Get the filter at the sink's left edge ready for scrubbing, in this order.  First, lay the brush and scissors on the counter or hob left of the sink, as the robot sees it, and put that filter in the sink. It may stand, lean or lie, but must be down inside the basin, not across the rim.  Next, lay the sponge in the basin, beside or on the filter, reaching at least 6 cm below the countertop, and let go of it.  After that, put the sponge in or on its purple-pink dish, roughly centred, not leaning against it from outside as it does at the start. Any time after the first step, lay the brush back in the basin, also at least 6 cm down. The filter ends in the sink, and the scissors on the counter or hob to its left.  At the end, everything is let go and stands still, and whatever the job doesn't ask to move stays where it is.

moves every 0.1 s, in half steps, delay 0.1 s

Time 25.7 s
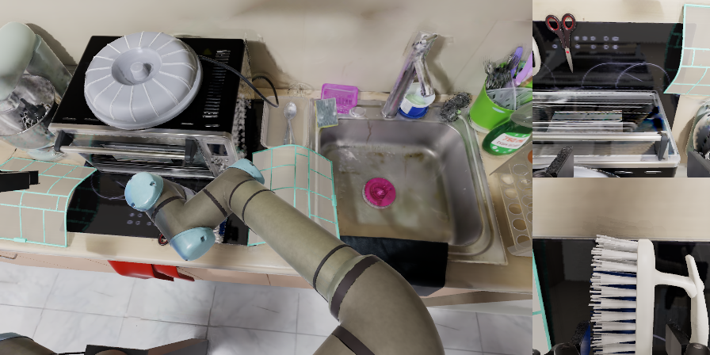C564 R453710320523596515403522510062 L383618311502588548400498509087

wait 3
R498488499
R494478495
R490442488501498498500
R488414481503494497500
R514392464507476489500
R542394452512460484500
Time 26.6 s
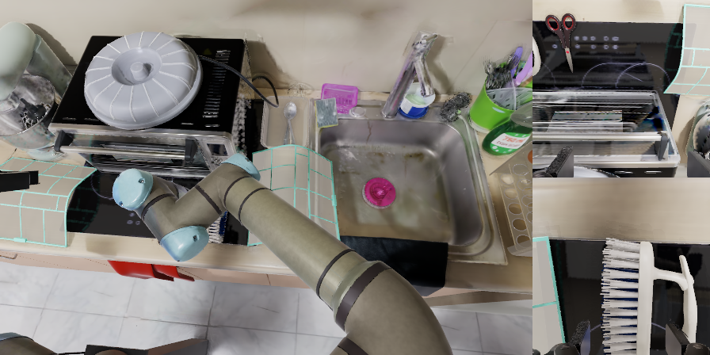C564 R453699318524596517403523508062 L383618311502588548400498509087

R579408437517442474491
R597420433522434470491
R613442433523426466488
R616454436525422465500
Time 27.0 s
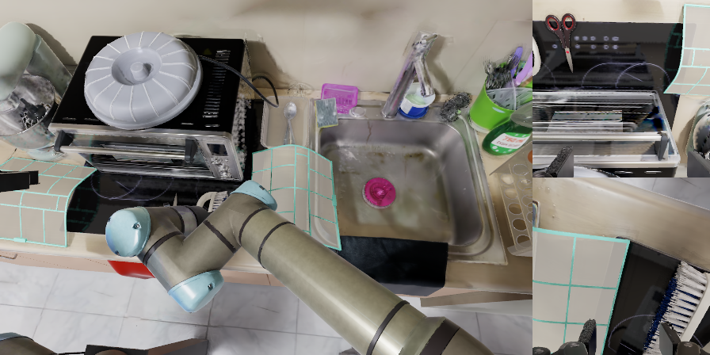C564 R467684307530588537411539478053 L383618311502588548400498509087

R614484443525422463494
R614500447525420463500
R612528456525422463500
R611542460525420463500
